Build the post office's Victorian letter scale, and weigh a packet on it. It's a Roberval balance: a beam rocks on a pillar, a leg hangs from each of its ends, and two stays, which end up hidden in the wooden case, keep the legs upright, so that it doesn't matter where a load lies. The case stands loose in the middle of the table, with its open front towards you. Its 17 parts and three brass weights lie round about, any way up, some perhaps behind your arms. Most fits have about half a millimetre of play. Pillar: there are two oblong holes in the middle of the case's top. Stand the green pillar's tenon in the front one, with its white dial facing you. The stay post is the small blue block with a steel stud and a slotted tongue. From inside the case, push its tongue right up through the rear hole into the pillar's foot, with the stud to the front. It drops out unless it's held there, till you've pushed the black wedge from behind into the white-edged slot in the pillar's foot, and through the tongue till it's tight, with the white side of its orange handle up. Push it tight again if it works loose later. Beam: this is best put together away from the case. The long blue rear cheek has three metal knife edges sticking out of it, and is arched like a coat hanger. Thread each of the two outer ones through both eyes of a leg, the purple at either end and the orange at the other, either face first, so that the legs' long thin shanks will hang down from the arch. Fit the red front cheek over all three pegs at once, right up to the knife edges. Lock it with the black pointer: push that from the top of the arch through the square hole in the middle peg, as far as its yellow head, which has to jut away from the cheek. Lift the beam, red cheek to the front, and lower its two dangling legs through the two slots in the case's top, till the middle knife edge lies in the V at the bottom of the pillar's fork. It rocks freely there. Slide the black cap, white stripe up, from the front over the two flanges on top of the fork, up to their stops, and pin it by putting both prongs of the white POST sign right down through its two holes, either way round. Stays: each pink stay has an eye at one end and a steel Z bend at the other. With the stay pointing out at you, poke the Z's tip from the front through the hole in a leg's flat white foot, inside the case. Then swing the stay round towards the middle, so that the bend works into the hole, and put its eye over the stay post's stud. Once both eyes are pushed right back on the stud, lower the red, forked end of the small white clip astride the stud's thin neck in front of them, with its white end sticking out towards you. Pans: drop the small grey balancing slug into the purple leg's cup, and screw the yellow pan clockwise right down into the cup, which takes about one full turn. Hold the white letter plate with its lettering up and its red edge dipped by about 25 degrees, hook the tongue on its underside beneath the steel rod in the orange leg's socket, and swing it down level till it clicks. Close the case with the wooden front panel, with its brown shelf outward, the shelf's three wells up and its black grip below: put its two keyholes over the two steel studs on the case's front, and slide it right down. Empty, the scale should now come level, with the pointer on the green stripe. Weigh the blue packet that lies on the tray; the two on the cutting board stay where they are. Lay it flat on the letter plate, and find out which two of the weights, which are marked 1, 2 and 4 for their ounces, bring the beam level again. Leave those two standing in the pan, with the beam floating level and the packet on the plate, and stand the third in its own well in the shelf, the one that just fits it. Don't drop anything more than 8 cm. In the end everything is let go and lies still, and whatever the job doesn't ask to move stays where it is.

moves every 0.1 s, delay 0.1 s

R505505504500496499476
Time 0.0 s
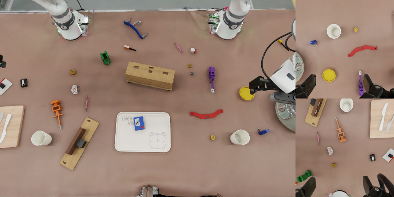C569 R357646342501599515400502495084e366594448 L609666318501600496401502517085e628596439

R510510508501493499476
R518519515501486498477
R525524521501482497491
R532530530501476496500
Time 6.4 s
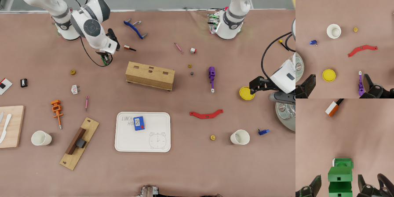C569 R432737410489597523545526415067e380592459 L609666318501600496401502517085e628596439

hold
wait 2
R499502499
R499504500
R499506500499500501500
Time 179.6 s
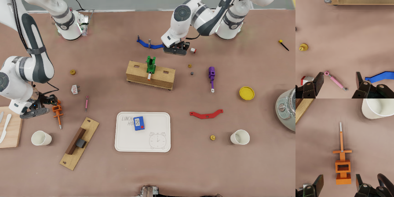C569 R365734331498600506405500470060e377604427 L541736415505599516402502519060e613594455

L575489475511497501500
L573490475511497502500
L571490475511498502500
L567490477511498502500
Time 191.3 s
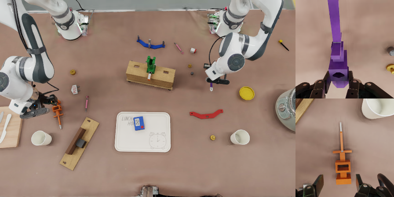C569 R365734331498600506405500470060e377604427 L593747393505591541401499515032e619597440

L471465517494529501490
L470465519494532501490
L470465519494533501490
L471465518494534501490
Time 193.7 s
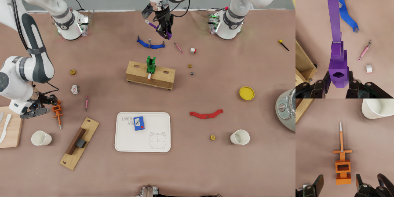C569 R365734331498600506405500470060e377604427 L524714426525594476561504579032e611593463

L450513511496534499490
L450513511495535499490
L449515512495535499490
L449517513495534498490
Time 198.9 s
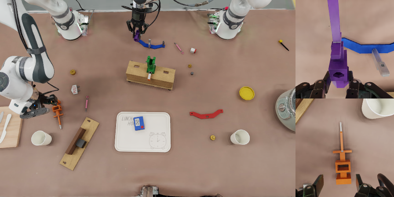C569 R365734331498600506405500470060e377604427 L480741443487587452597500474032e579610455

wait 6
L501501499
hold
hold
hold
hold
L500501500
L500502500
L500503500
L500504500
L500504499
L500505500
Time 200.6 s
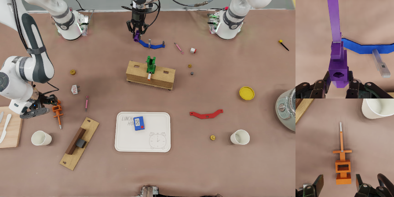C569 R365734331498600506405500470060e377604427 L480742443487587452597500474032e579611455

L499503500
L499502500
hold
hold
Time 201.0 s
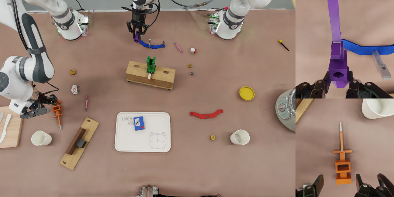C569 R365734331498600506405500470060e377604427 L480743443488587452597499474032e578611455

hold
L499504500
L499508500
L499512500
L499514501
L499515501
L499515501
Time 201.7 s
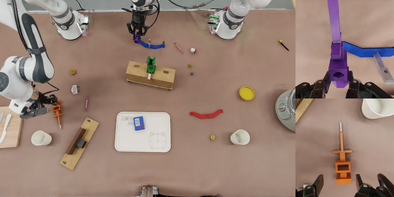C569 R365734331498600506405500470060e377604427 L480746442488586451597499475032e577613455

L498511501
L498510502
L498509502
L498508502
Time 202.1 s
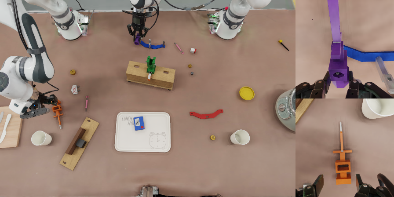C569 R365734331498600506405500470060e377604427 L480749442488586451597499475032e575614454

L498509502
L498510502
L498508502
L499507502
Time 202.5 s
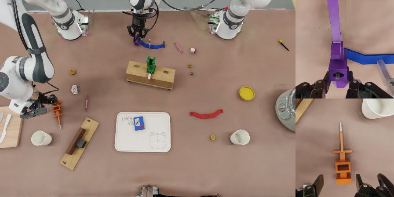C569 R365734331498600506405500470060e377604427 L480751442488586450597499475032e574615454

L499504502
L499502502
L499502502
L499502502
L499502502
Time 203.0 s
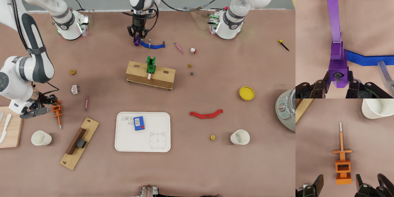C569 R365734331498600506405500470060e377604427 L480752442488586451597499475032e573616454

L499502502
L500502502
L501502502
L501502502
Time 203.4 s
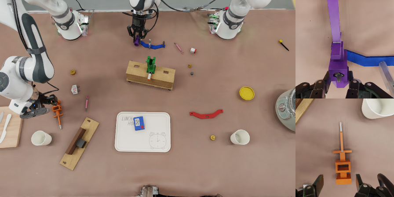C569 R365734331498600506405500470060e377604427 L479752442487586451597500474032e573616454

L501502502
L501502502
L501502502
L501502501
L501502501
L501502501
L501501501
L501500500
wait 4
L501500500500500500514
L501500500500500500510
L501500500500500500510
L501500500500500500506
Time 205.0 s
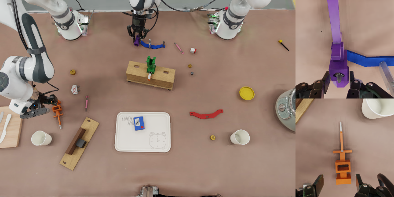C569 R365734331498600506405500470060e377604427 L479752443487587452597500474040e573616454

L501498498
L500496498
L500495498
L500495498
L500495498
L500495498
L500495498
L500495498
L500495498
L500496498
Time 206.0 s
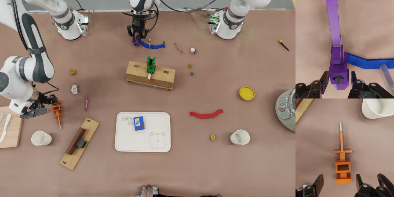C569 R365734331498600506405500470060e377604427 L479753443487587452597500474042e573616454

L501497498
L501498498
L502499498
L502500498
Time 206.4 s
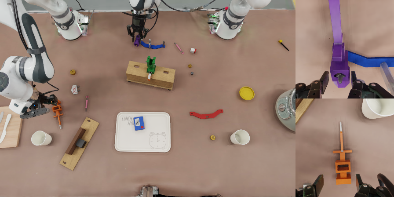C569 R365734331498600506405500470060e377604427 L479752443487587452597500474042e573616454

L502500498
L502500498
L502500498
L502500499
L502500499
L502500499
L502500499
R501508496500500500468 L502500499
R502515492500499500468
R503526487500499500469
R504536482500498500483
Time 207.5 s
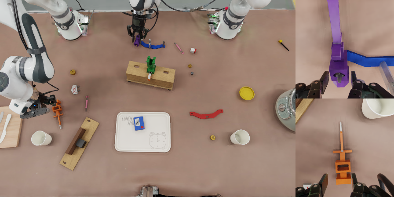C569 R365735331498600506405500470037e377604427 L479752442487587452597500474042e573616454

R505542480
R504543479
R502541482
R500538485
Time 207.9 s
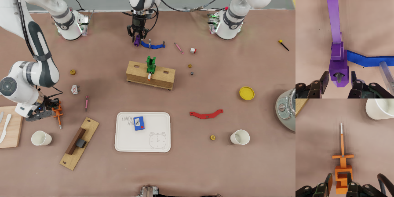C569 R366743329497600506405499469028e379608422 L479752442487587452597500474042e573616454

R499532487
R499527488
R500520489
R501515489499499497500
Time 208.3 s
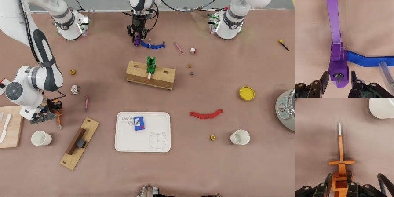C569 R366750328496600506405498469028e380611418 L479752442487587452597500474042e573616454

R501512489499499497500
R501510490
R501510490
R501510490
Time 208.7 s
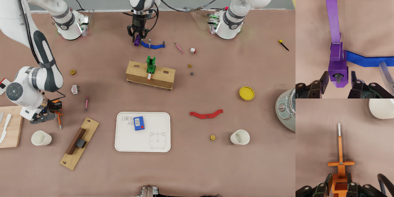C569 R366751328496600506405498469028e380612417 L480752442487587452597500474042e573616454

R502510491
R502510491
R502511491
R501511491
R501510491
R501510491
R501510491
R501510491
R501510491
R500510492
R500508493
R500506496
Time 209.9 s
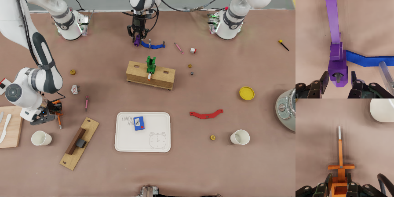C569 R366752326499600505405500468028e379613416 L480752442487587451597500474042e573616454

R501504498
R502502499
hold
hold
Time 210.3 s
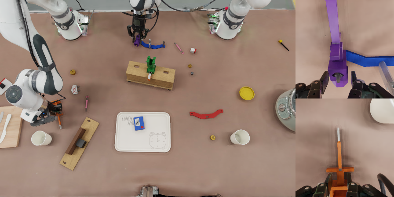C569 R366753326498600505405500468028e379614415 L480752442487587451597500474042e573616454

hold
R500503500
R499505500500499501500
R499507500
R499508500
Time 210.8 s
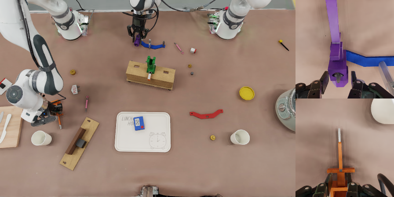C569 R366754326499600505405500468028e380614415 L480752442487587451597500474042e573616454

R499506500
R499504500
hold
hold
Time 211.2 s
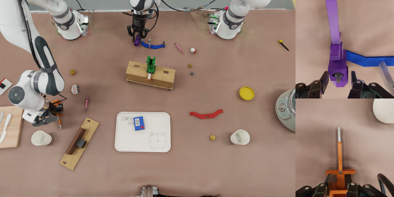C569 R366756326498600505405500468028e380615414 L480752442487587451597500474042e573616454

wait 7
R500499500
R499499500
hold
hold
hold
hold
R500499501501500501472
R500499501501500501472
R500499501501500501473
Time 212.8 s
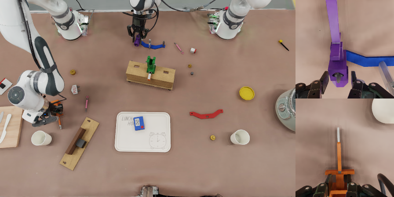C569 R366756325498600505405500468020e380615414 L480752442487587452597500474042e573616454

R500499501501500501485
R500499502501500501485
R500499502501500501485
hold
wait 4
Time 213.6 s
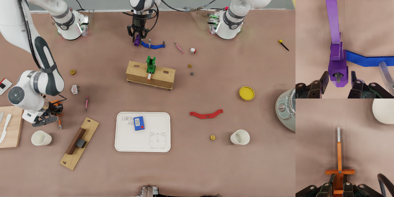C569 R366756326498600505406500467014e380615414 L480752442487587452597500474042e573616454

hold
hold
hold
hold
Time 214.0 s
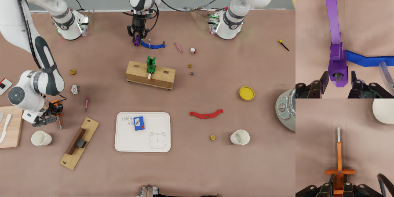C569 R366755326497600506406499467014e380615414 L480752442487587452597500474042e573616454

hold
hold
hold
R499495500 L501495503500500500510
R499489500 L501491505500500500510
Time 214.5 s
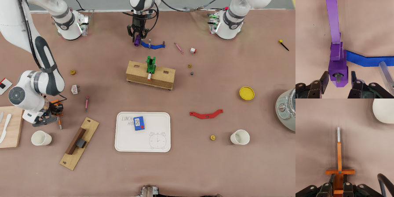C569 R366755326497600506405499467014e380615414 L480752443487587452597500474042e574616454

R499482501 L502484509500500500510
R500476501500501500490 L504479510
R510469506502506499490 L507472510
R520466511504511499490 L512468508
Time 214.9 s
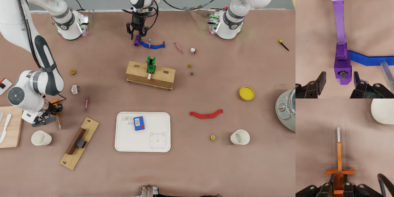C569 R366753326496600507405499468014e380614415 L478749445485587452596502473052e575614455

R532462518507517498490 L516460499499497500500
R541461522509522498490 L519454490499496502500
R547460525510525498490 L524445478499495504500
R551459527511528498490 L528438471499494506500
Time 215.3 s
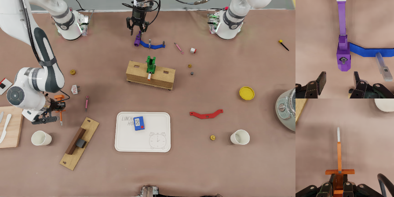C569 R377743332500598518401502489014e382610419 L480737444483585451597505475052e583607457

R553459527511529498490 L530431467499494508500
R555459527512530497490 L531427465499494509500
R557459527512531496490 L532426465499494510500
R558459526512531495490 L532426465499494510500
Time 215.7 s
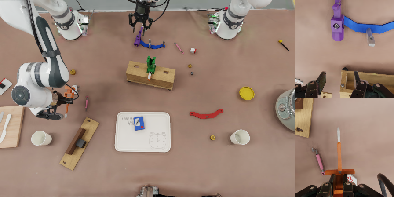C569 R390733339504596529401499516014e383608423 L485720434478583448597513480052e596599459

R559460526512531495490 L531428464500493510500
R560459526512531494490 L531429464500493511500
R561459526512531494490 L530430463500493512500
R562458526512531494490 L529430463500494512500
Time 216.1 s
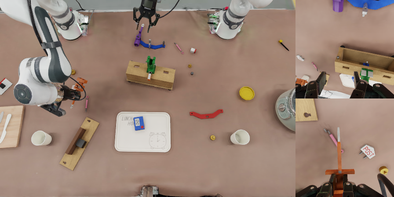C569 R406723347515591539411495546014e384605427 L492699422473579445596524487052e614593465

R563458527512532494490 L529431463500494512500
R563457527512532495490 L529431462500493513500
R562457529512532495490 L529432461500493513500
R562457531512532494490 L528433461500493513500
